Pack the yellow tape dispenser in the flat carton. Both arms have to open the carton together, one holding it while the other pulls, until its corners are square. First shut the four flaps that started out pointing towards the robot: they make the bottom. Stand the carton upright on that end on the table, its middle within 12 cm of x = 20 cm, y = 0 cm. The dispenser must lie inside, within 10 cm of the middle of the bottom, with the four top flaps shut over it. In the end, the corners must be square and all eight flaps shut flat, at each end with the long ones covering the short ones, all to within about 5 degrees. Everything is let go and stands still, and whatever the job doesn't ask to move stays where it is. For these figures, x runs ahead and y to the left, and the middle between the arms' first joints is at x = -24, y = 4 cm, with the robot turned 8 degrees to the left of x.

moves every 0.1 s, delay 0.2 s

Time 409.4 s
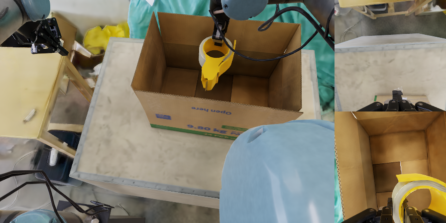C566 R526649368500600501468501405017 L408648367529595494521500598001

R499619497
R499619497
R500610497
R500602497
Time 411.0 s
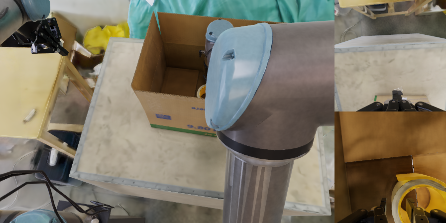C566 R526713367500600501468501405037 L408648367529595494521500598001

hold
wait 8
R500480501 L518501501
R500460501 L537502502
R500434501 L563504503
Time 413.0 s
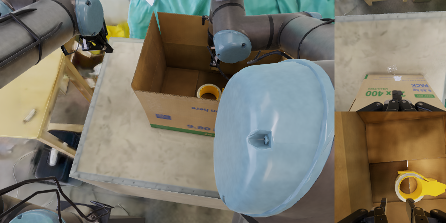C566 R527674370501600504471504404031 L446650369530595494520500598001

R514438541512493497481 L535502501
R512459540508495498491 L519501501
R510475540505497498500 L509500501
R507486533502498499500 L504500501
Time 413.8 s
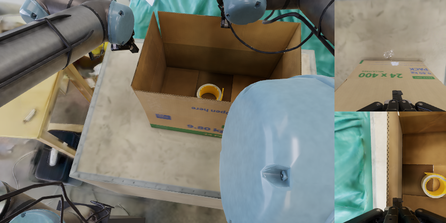C566 R533649388504598520481520404000 L463652369530595494520500598001

R497461485
R509447469499500502500
R521437456499500504500
R544450446497499508500
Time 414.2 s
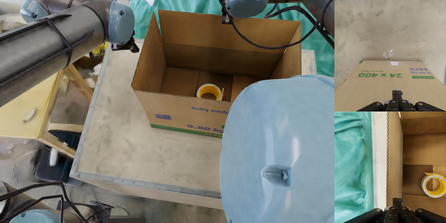C566 R533643387504598519481520404000 L463652369530595494520500598001

R564467439495499512500
R578482437494499514500
R586493436493499516500
R590498436493499516500
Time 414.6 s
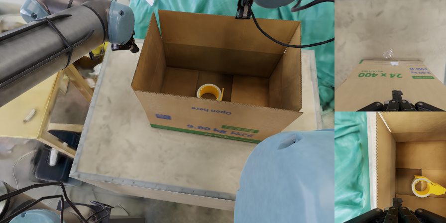C566 R542632376498598517481517403000 L463652369530595494520500598001

R592501436493499516500
R592504436494498516500
R592506436494498517500
R576529447495499514500
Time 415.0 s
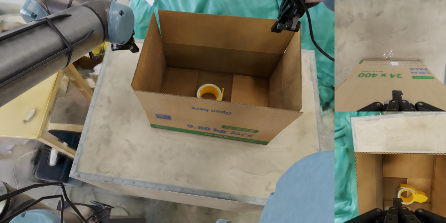C566 R563630360485598511480508402000 L463652369530595494520500598001

R559551457496499512500
R537562472497500508500
R521566483498500505500
R510551491
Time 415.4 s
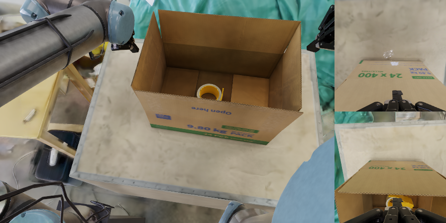C566 R582636347473596507480502402000 L463652369530595494520500598001

R504534496
R502520498
R501511499
R500506500
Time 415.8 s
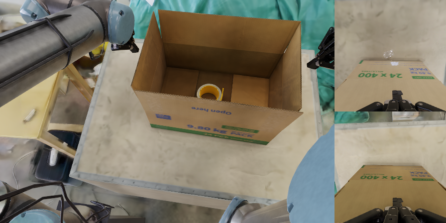C566 R586648344471595506480500402000 L463652369530595494520500598001

R500504500
R500503500
hold
hold
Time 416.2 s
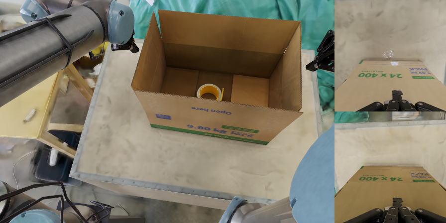C566 R586650344470595506480500402000 L463652369530595494520500598001

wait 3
R492499502 L509499499
R483500503 L518498497
R475500505 L526497495
R469500506 L532496494
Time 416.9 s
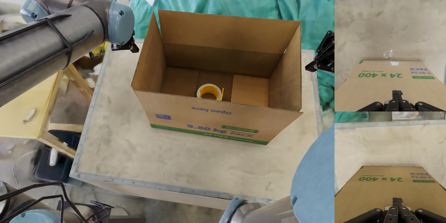C566 R585651344470595506480500402000 L463652368530595494520500598001

R460502508 L543498492
R453505509 L552500491
R444513511 L562509489
R438520512 L568517488
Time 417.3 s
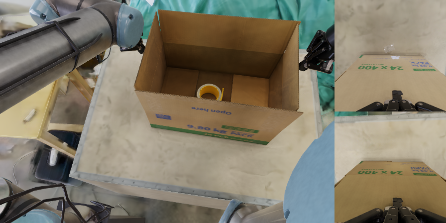C566 R579651345470595506480500402000 L470651367530595494520500598001

R437531512 L569530487
R438541512 L567540487
R445552510 L560552488
R451559509 L553560489
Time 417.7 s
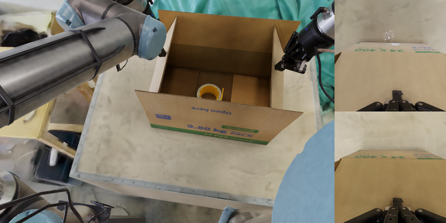C566 R563657349470595506480500402000 L488655364530595494520500598001

R462560506 L541563492
R472558504 L531563493
R481549503 L520555496
R488542502 L513547497
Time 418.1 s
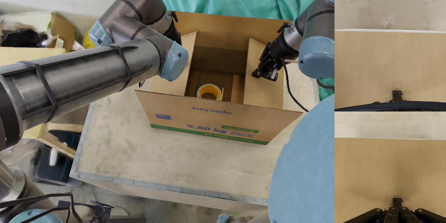C566 R554669351470595506480500402000 L499667361530595494520500598001

R492529501 L507533498
R495518500 L504521499
R497510500 L501512499
R498505500 L500507500
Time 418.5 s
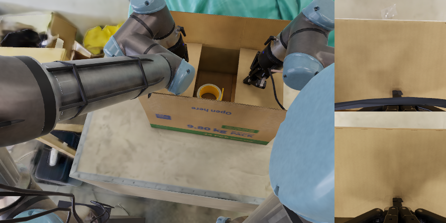C566 R550679351470595506480500402000 L503678360530595494520500598001

R499502500 L500504500
L500503500
hold
hold
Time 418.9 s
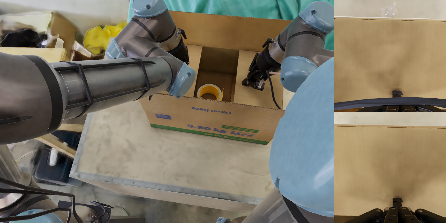C566 R550681351470595506480500402000 L503680360530595494520500598001

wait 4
R501484507 L499483493
R502469513 L498467486
R503445524 L497443475
R505427532 L496425467
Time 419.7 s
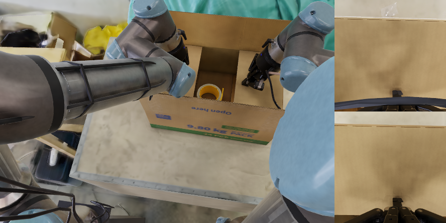C566 R549680352470595505480499402000 L503680360530595494520500598001

R505415537 L495413462
R505408540 L494407458
R506404543 L493405455
R506402545 L493404452
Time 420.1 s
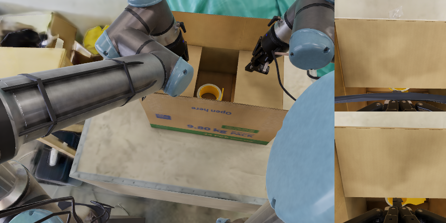C566 R551663360470595505480499402000 L502662352530595494520500598001

R508413556 L491416440
R510424566 L489428429
R513450579 L485453416
R515472588 L482476406
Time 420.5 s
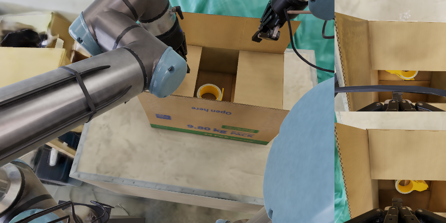C566 R552643370470595506480500402000 L501643341530595494520500598001

R513509572 L485512424
R509540552 L489543446
R505554529 L493556471
R503558513 L497559489
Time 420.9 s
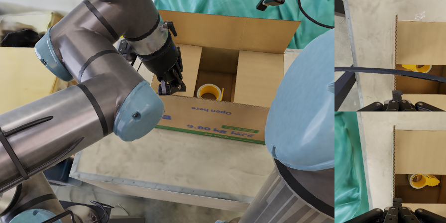C566 R556635388470595506480500402000 L497635321530595494520500598001

R499546496 L500545505
R497533484 L502531517
R494521469 L505518533
R493512457 L507510545
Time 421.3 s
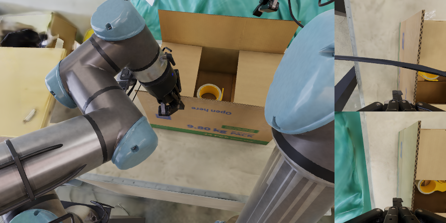C566 R556649392470595506480500402000 L496649317530595494520500598001

R491511446 L511509558
R490514437 L513512566
R489524434 L513522569
R489532434 L513531570
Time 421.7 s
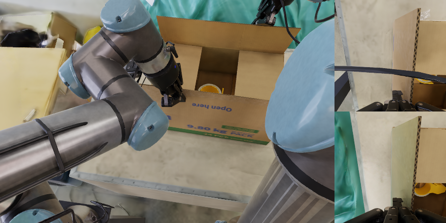C566 R554653382470595505480499402000 L498653328530595494520500598001

R490544440 L512543564
R491552445 L510553558
R493555457 L508556546
R495554467 L506556535
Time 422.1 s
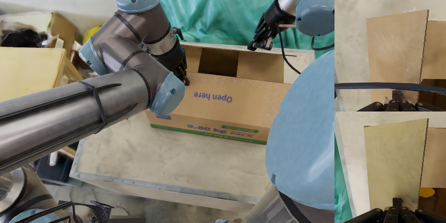C566 R551661367470595506480499402000 L501661344530595494520500598001

R497547478 L504549524
R498540485 L503541516
R499529491 L502528510
R500518495 L502517506
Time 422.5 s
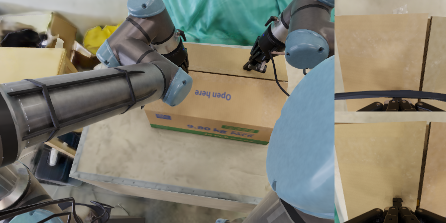C566 R550672360470595506480500402000 L502673351530595494520500598001

R501510497 L501509503
R501505499 L501504502
R501503499
R501502500
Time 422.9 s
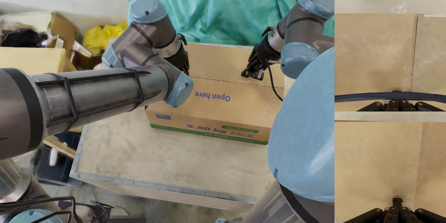C566 R549678358470595506480500402000 L503678353530595494520500598001

hold
L500498500
L500498500
hold
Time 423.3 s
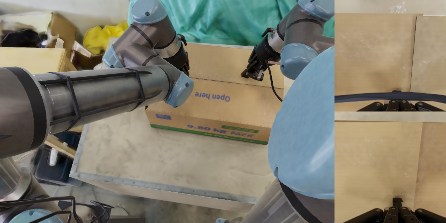C566 R550678358470595506480500402000 L503678353530595494520500598001

hold
R501482500 L499481500
R501465500 L499465500
R508451497500500500514 L492453500500500501514
R515442495501500499511 L484446499500500501512
R522445491501500499529 L476448499500500501529
R528449489501500500529 L469452499501500501529
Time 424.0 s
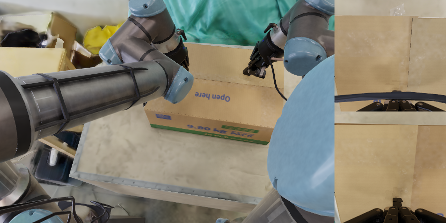C566 R551671357470595505480499402000 L502670353530595494520500598001

R532454487500500500538 L465457499501500500535
R535457486500500500535 L461460499501500500535
R537459486500500500540 L460462500500500500538
R538460485500500500535 L459463499500500500535
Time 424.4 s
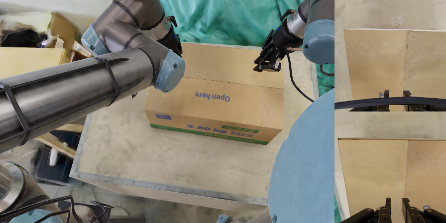C566 R556661355470595506480500402026 L496660353529595494520500598028

R538461485501500500540 L459464499500500500537
R537461485501500500533 L460465499500500500533
R532467487501500500531 L465470499500500500526
R527471490500500500524 L471475499500500500523
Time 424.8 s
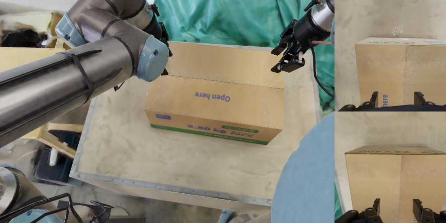C566 R566650351470595506480500402063 L485649353529595494520500598065

R519480493500500500514 L480483500500500500510
R512486496500500500507 L488490500500500500507
R506492498 L493495500
R503495499 L497498500
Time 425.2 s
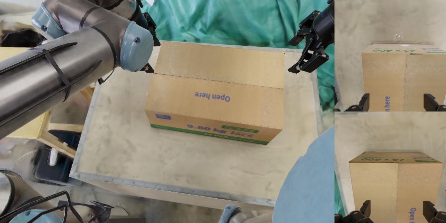C566 R572644348470595506480499402088 L478644353529595494520500598088

R501496500
R501497500
R500497500
hold
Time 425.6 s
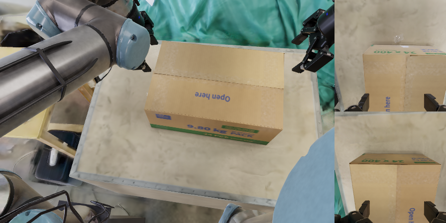C566 R573644348470595506480499402088 L478643353529595494520500598088

hold
hold
hold
hold
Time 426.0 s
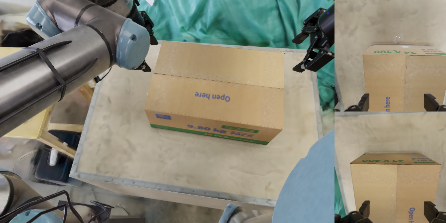C566 R573643348470595506480500402088 L478643353529595494520500598088

hold
hold
hold
hold
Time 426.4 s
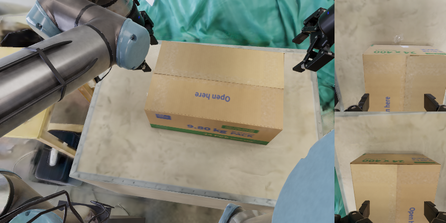C566 R573643348470595506480500402088 L478643353529595494520500598088

hold
hold
hold
hold
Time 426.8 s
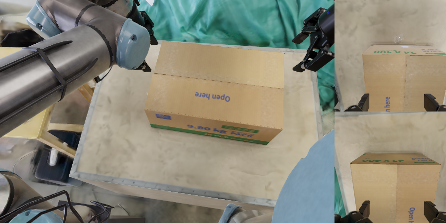C566 R573643348470595506480500402088 L478643353529595494520500598088

hold
hold
hold
hold
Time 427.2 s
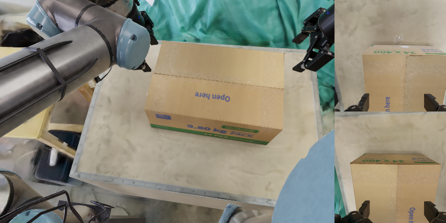C566 R573643348470595506480500402088 L478643353529595494520500598088

done
